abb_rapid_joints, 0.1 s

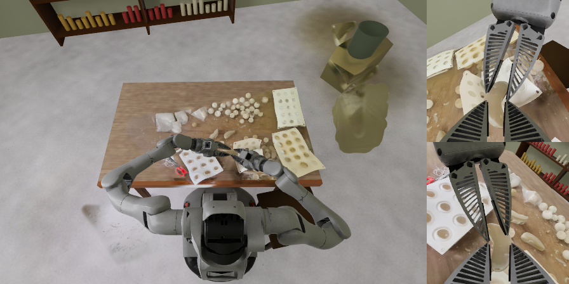R joints -89 -57 4 -153 21 -53 25, 447 -91 140, 60 52 -60, 79 -49 37, 28. L joints 22 64 63 -121 -27 15 -42, 459 -52 141, 13 -78 -61, -92 13 -37, 24. Camera -158 20 1288, 51 1 -86, -1 -100 -2
T_ROB_R: MoveAbsJ [-89.0,-56.8,3.7,-152.9,20.6,-53.2,24.9], vmax, fine, tool0;
T_ROB_R: g_MoveTo 28.2;
T_ROB_L: MoveAbsJ [22.0,63.7,62.9,-121.1,-26.7,15.2,-41.7], vmax, fine, tool0;
T_ROB_L: g_MoveTo 24.1;

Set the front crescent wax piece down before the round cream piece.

T_ROB_R: MoveAbsJ [-91.7,-56.6,7.8,-154.2,21.1,-53.1,26.2], vmax, fine, tool0;
T_ROB_R: g_MoveTo 41.5;
T_ROB_L: g_MoveTo 14.0;
